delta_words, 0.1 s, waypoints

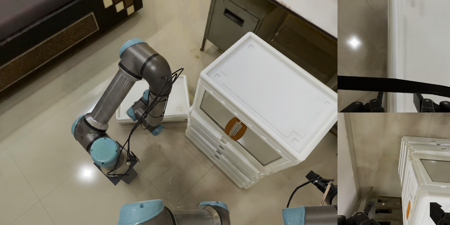R 488 735 83, 33 87 36, -74 0 67, 87. L -107 1395 629, -1 99 11, -6 -11 99, 51. Camera 1572, 0 91 41, 100 0 0

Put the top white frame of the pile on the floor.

L down 19 near 2 tipaway 0 close 1
